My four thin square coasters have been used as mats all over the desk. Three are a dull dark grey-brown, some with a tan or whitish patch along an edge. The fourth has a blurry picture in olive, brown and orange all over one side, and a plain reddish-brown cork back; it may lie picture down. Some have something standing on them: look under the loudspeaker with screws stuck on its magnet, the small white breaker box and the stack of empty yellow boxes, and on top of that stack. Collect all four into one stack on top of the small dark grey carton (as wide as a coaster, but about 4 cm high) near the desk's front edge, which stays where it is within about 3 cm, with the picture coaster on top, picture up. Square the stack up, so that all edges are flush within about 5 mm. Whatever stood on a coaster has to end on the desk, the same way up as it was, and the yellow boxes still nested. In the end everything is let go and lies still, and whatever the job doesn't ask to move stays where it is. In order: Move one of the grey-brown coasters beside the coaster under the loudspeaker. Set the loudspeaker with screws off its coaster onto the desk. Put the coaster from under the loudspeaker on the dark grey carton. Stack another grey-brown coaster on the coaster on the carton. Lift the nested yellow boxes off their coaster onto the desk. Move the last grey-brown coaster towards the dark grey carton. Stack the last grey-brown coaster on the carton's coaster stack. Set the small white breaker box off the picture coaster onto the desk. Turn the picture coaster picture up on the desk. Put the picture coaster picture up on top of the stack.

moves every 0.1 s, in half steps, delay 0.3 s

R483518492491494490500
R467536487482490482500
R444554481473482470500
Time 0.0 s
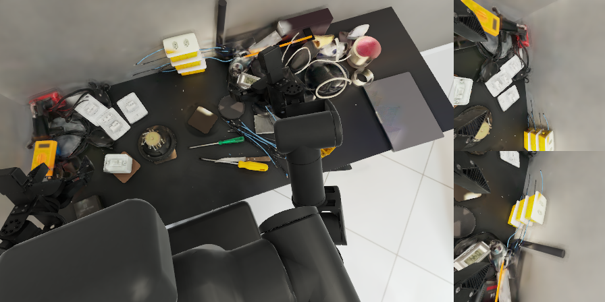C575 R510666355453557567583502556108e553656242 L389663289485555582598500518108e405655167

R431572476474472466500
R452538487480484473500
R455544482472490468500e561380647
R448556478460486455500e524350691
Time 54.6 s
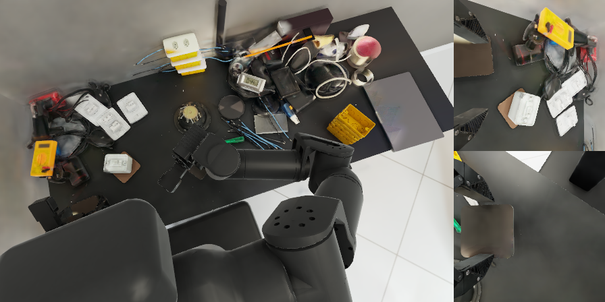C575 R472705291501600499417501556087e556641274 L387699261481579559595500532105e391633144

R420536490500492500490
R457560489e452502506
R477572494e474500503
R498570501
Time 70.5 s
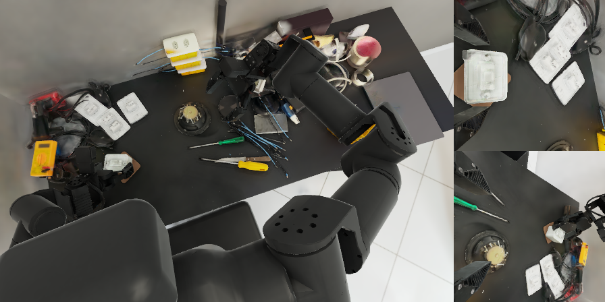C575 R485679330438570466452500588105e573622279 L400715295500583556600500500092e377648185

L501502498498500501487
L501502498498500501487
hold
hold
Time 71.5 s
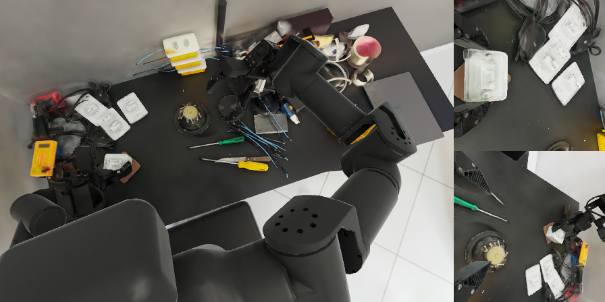C575 R485679330438570466452500588105e573622279 L400715294500583555600500500081e378649186

L564482584
L561490582
L559492583
L559492583
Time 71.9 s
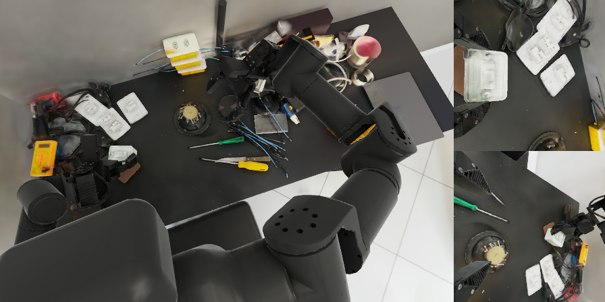C575 R485679330438570466452500588105e573622279 L407710303500584555600500500081e383653195

L556494578
L552498572e522490575
L531516549e501488548
L512532528
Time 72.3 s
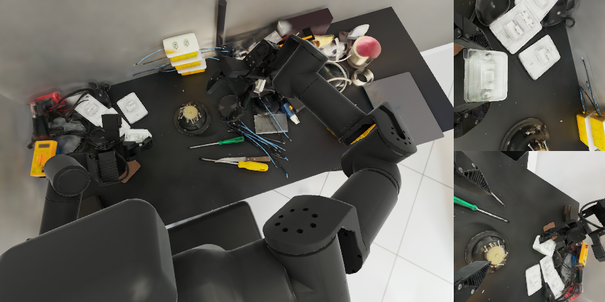C575 R485679330438570466452500588105e573622279 L420710318500583555600500500081e392656211

L503532510
L500520506
L498506507
L495500506
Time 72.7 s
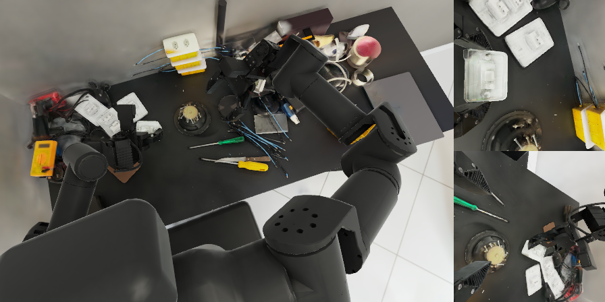C575 R485679330438570466452500588105e573622279 L426715326501583555600500499081e395655219

L495498504
L496498501
L496498501
L496498501
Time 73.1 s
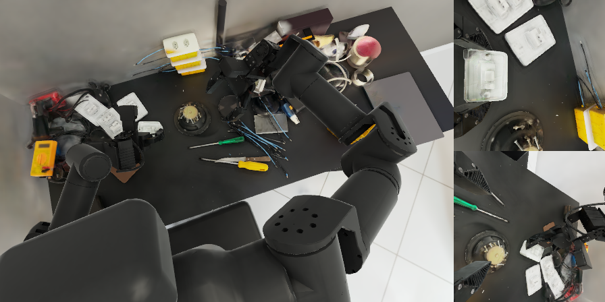C575 R485679330438570466452500588105e573622279 L426716327501583556600500499081e395655219

L496498501
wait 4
L501500502500500500522
L501500502500500500522
L501500502500500500518
L500500500500500500508
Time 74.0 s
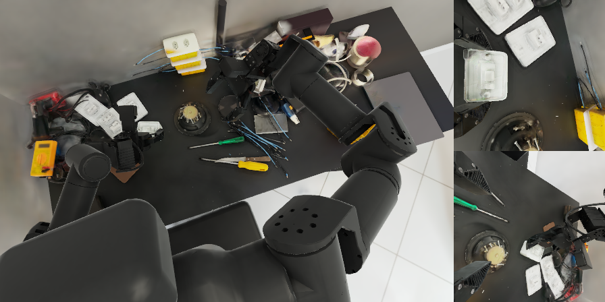C575 R485679330438570466452500588105e573622279 L426716327500583556600500500082e394655219

hold
hold
hold
hold
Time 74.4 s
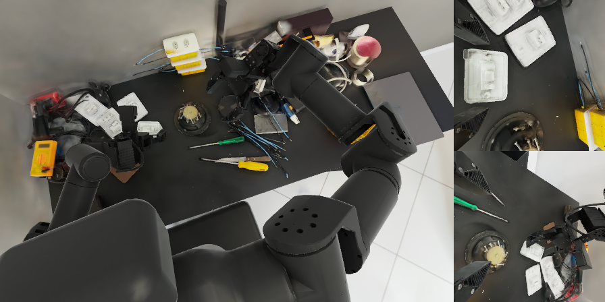C575 R485679330438570466452500588105e573622279 L426717327500583556600500500102e394655219

L500474500
L500448500
L488434489500502500500
L475436470496506501500
L464464454481522507500e446468522
L461486451468538513500e433446555
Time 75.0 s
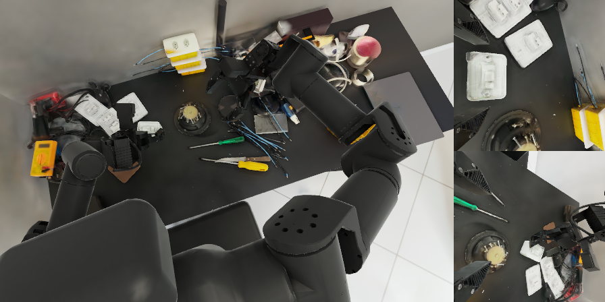C575 R485679330438570466452500588105e573622279 L426710325500583555600500499102e394654220

L443494448466542518500
L443494439465544516500
L442500436463544515505e399378562
L437504439464544519505
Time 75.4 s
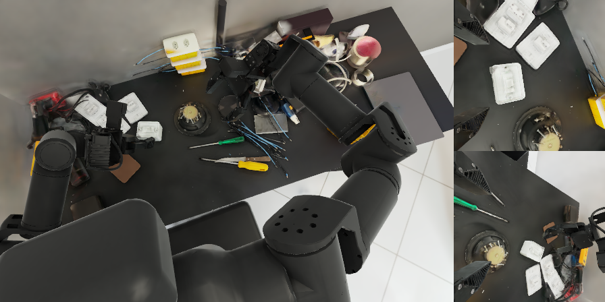C575 R485679330438570466452500588105e573622279 L420704315505592540598503479102e384646226

L444508451466544520505
L452512458466542518500e487392570
L455532461481524514500
L456552463496508507500
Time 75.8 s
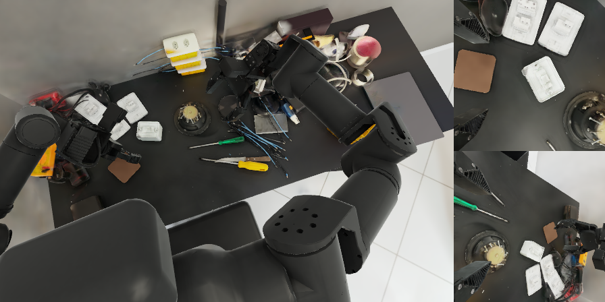C575 R485679330438570466452500588105e573622279 L411705301506599512586501448106e370627237

L477562463
L494554481
L504530493e500492506
L500512494e498486507
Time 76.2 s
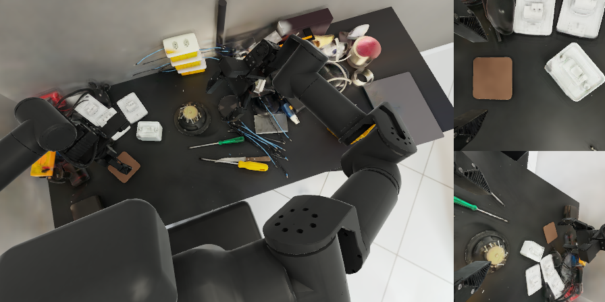C575 R485679330438570466452500588105e573622279 L403713294500600501577500437107e367616242

L494500500
hold
hold
hold
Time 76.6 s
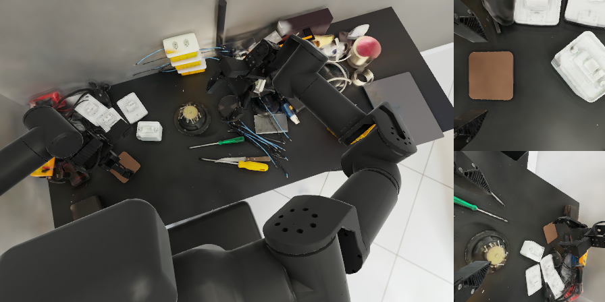C575 R485679330438570466452500588105e573622279 L403718293500600500577500436107e366616242

L496518495
L496534493
L495538489
L497534490
L498528494
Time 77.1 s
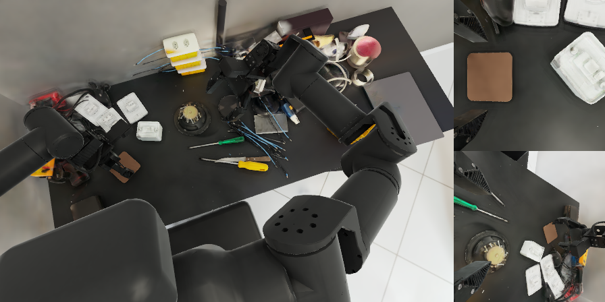C575 R485679330438570466452500588105e573622279 L402720293500600500577500436107e366616242

L501524496e502494508
L501514498500500500494e502490508
L494502502501500502494
L497498503501500502495
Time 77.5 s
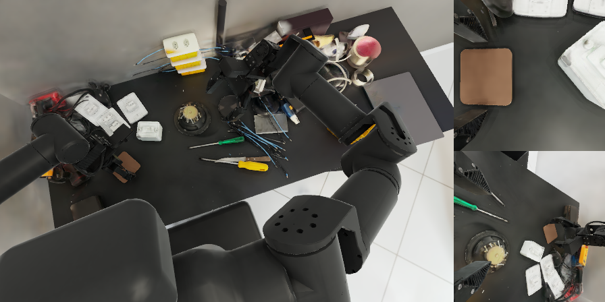C575 R485679330438570466452500588105e573622279 L402727291501600500577499436107e367618242

hold
hold
hold
hold
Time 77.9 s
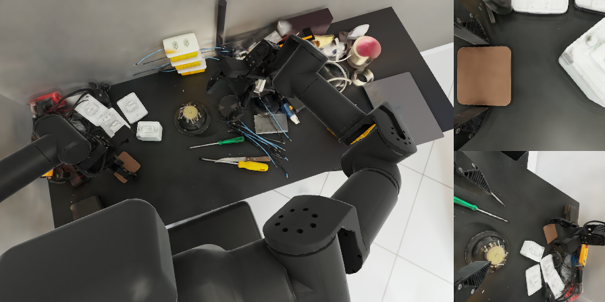C575 R485679330438570466452500588105e573622279 L402728291500600500577500436102e367617243

L500498500500500500495
L500494500500500500495
L500492500500500500491
L502492499500500500492
L502492499502500499490
L502494499501500498493
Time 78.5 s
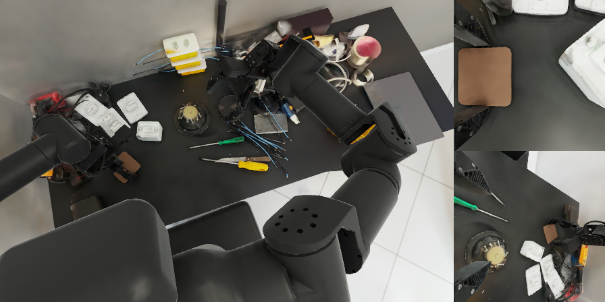C575 R485679330438570466452500588105e573622279 L402727291499600500577500436098e367617243

L502494499499500498491e496482507
L502494501500500500491e499482511
L495496504501500502492
hold
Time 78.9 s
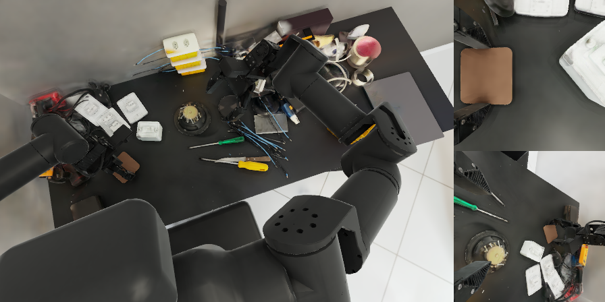C575 R485679330438570466452500588105e573622279 L402726291500600500577500436091e367616242

hold
hold
hold
L505472503
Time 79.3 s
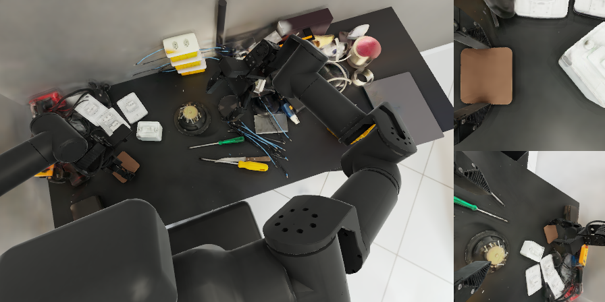C575 R485679330438570466452500588105e573622279 L402725291500600500577500437091e366614244

L509444504
R499492504495502510500 L532424524501496489490
R496484507490506522500 L554418535498492480490
R497484511489508526500 L575432551496482464490
R497484511487508529500 L589450564494474450490
R497484511487508529500 L595452568493472448490
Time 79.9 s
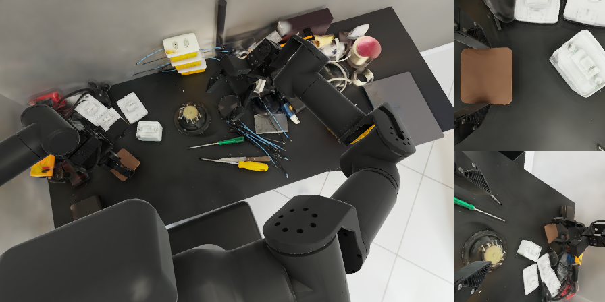C575 R484678330434566465453499588105e573622279 L407714292505600498579495438091e366611244

R497484511487508529500 L601446569492474450490
R497484511487506529500 L590448559491474448490
R497484511487506529500 L573454550491472446490
R495482512486508529500 L568452547488470445490
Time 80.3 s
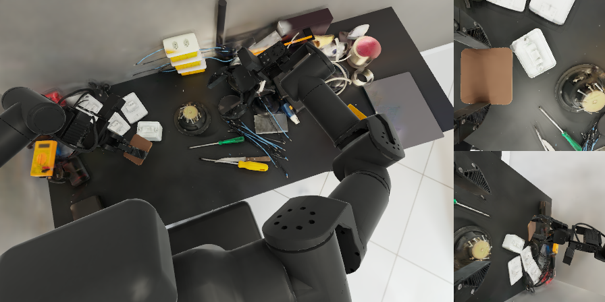C575 R484674333420547464458498591105e570627278 L426703304540592496581463454091e368609248

R495482512486508529500 L579444550488470445490
R497484511487508529500 L584438555490472445490
R495482512487508529500 L584436553490472443490
R497484511489506526500 L586438552490470443490
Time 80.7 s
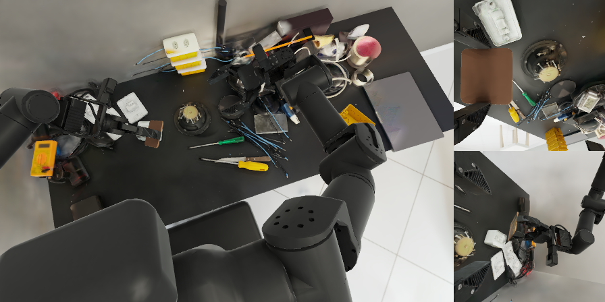C575 R483669335410526464462498593105e565633277 L443691315573569502566430473091e372613250

R496486509490506524500 L584438553488470445490
R496490509494504514500 L583440549488474445490
R499496504 L580442548491474446490
R499496502e508490506 L560460535493480460490e545552489
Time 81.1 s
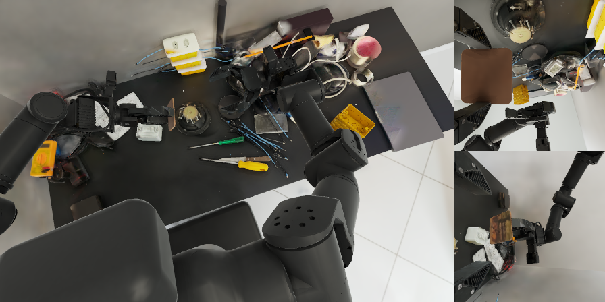C575 R482666336406504467467500594105e558638277 L461677326593534516536407490091e379621250

Re510488507 L542472521494486473490e537538491
R502504499 L518482513496492485490
L505496503
hold
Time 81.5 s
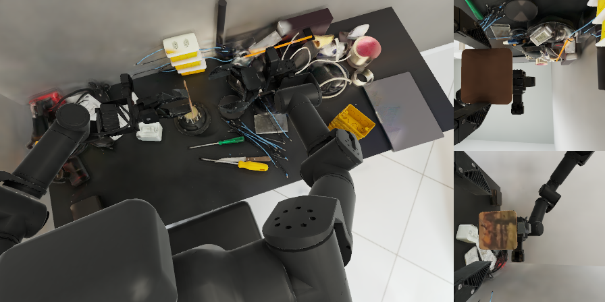C575 R482665337405499468468500595105e557638278 L475666335595504530505400499091e387630250

hold
hold
hold
hold
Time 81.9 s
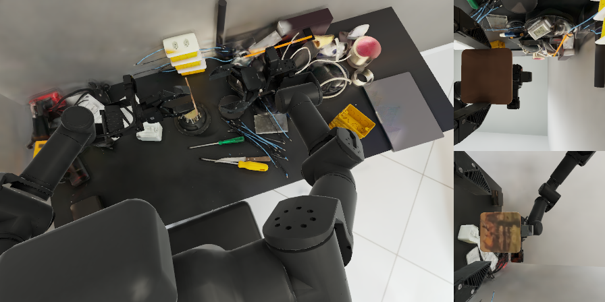C575 R482665337405500468468500595105e557638278 L477665336595500532500400500091e389632249

hold
hold
R480500495
R462498490
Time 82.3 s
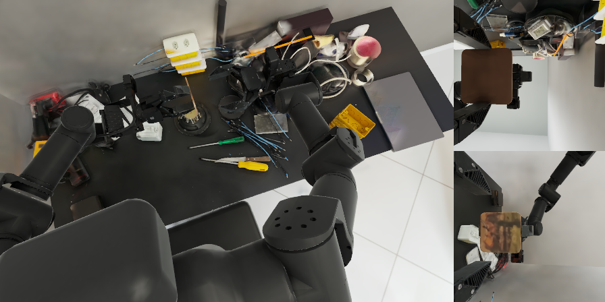C575 R482665337405500468468500595105e557637278 L477665336595500532500400500091e389632249

R447500482
R443502481
R449500481
R460500484498498499500
R471500486
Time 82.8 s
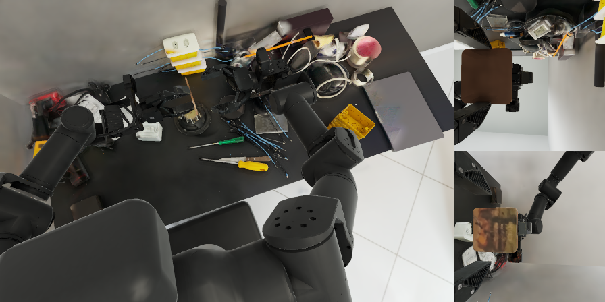C575 R474665336405500469469500595105e557638277 L477665336595500532500400500091e389632249

R476500488
R487502491
R494502495
R499502496
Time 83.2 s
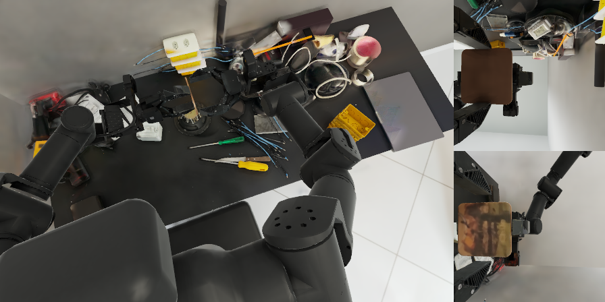C575 R467664334405500468468501595105e556639277 L477665336595500532500400500091e389632249

R499502496
R499504496
R502502499500500500491
R504502501500500500491
R507502502500500500487
R509500502500500500491
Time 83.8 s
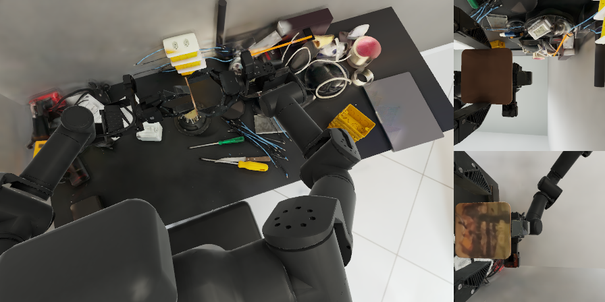C575 R466664333405500468468501595104e556639277 L477665336595500532500400500091e389632249

R507498502501500502489
R509498502501500502492
R507498502500500500489
R506498505500500500492
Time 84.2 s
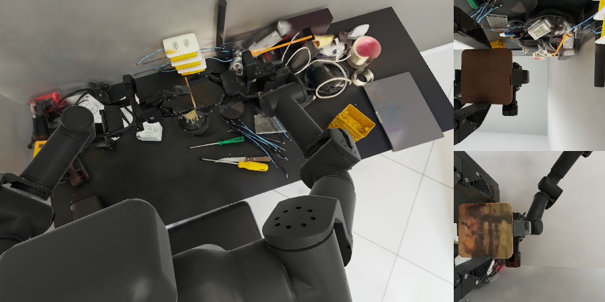C575 R467665333405500468468501595091e556639277 L477665336595500532500400500091e389632249

R505498503500500500494
R503498503500500500494
R503500503500502500494
R503500503500502500504
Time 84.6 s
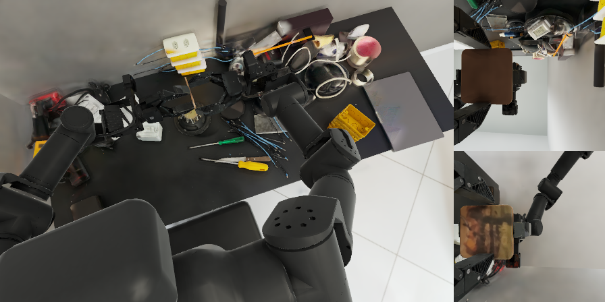C575 R468665333405500468468501595085e556639277 L477665336595500532500400500091e389632249

R503498503
R503498503
R503498503
hold
R501500504500500500490 L500500500500500500518
L500500500500500500518
L500502500500500500515
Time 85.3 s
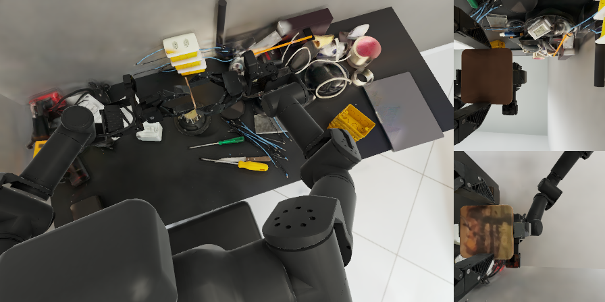C575 R468665333405500468468501595085e556639277 L477665336595500532500400500091e389632249

R497498497 L500502500500500500507
R499500496
R499500496
hold
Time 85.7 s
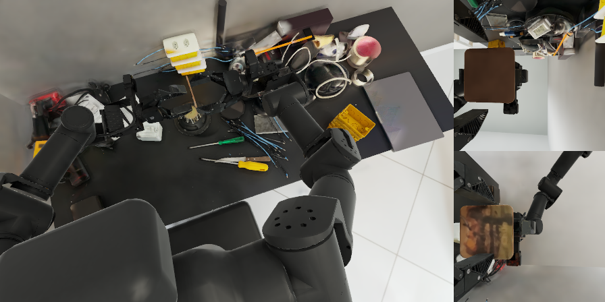C575 R468665334405500468468501595085e556639277 L477665336595500532500400500107e389632249

hold
L475500493
L449500483
R505510496507496494490 L437498489504498513500
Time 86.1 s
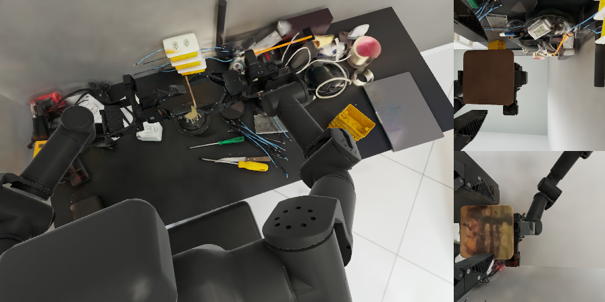C575 R468664334405500468468500595085e556639277 L477665336595500532500400500108e388632249

R510518491511492487490 L441492496508498527500
R493530477526486474490 L445480510514498542500
R476542461537478462490 L447478517517498553500
R468542453540474459490 L450470521519498557500
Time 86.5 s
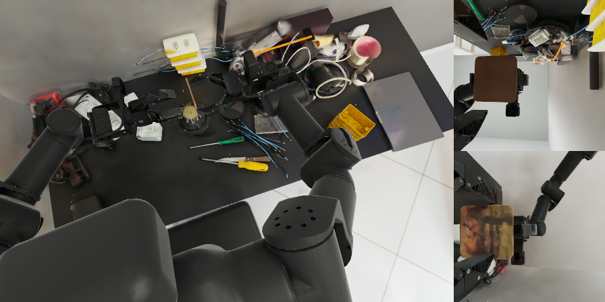C575 R469666333406504466466499594085e557638277 L467666333595507532508400500108e382631245

R468544453542474459490 L450472521519498557500
R467544451542472459490 L450472521519498557500
R465544450540472459490 L452472520517498560500e485466506
R463542450540472459490 L454474520517500560500e493468512
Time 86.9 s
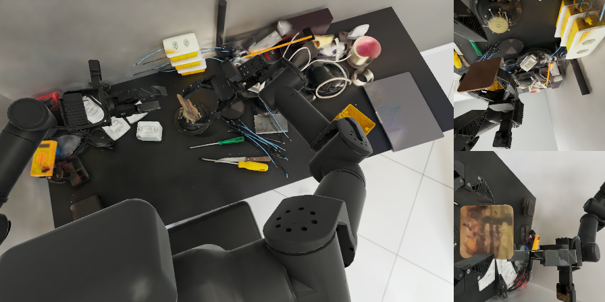C575 R465676325418539458451488586085e560633280 L456665336584540536546412491108e371623242

R465542450542472459490 L456472519518500555500
R463540450543472461490 L454472520519500557500
R460540449541472461490 L453478518517500560500
R465538452540472459490 L457478517517500558500
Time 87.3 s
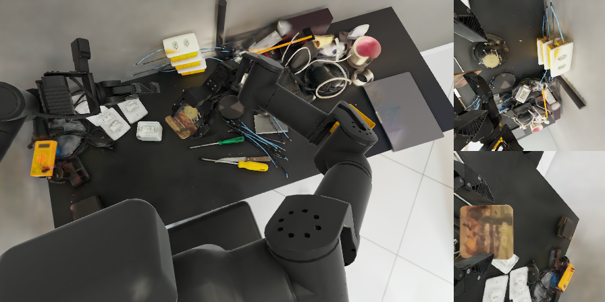C575 R459688316444574462431484570085e560629284 L444662340559568543580442484108e368616244

R466536456540472459490 L461480515515500554500
R470532461536472460490 L472484510512500540500
R474532466536472460490 L483488507508500527500
R474546468522482477490 L493494504504502513500e509502508
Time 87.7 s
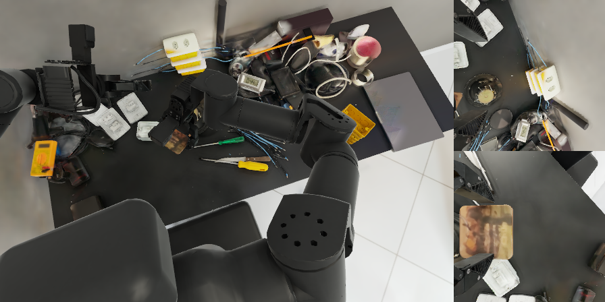C575 R454697308477596482415490551085e551630289 L433659344525581553597482481108e368608248

R472562462507492494490 Le507506504
R488576479
R493582483
R500574492
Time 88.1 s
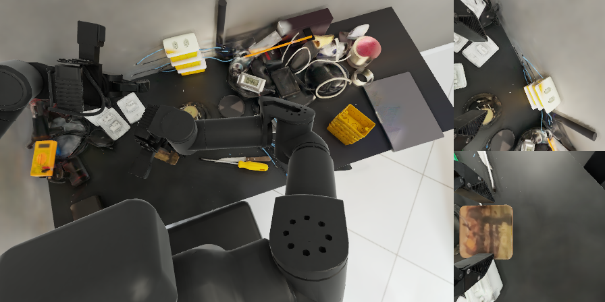C575 R448705302499600500407499537085e536632291 L430657345511582556598500480108e370606251

R500566494
R499546496
R501530498
R498514499
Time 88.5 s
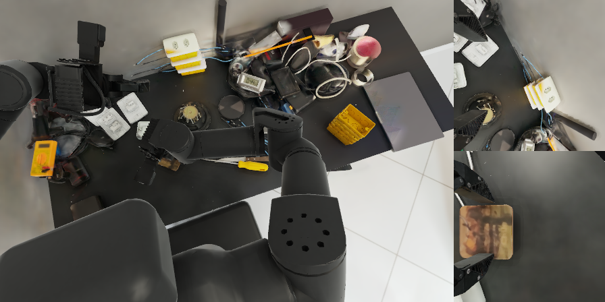C575 R447721300500600500407500537085e532637288 L430657345512582556598500480108e371606251

R498506499
hold
hold
hold
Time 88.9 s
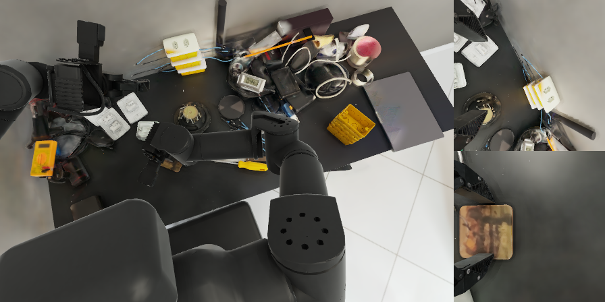C575 R447726300500600500407500537085e531638287 L430657345512582556598500480108e371606251

R499500498500500500520
R499500498500500500520
R500500500500500500517
R500500500500500500508
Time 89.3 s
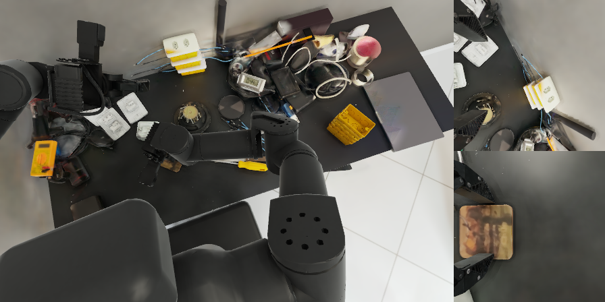C575 R447726300500600500407500537086e531638287 L430657345512582556598500480108e371606251

hold
hold
hold
hold
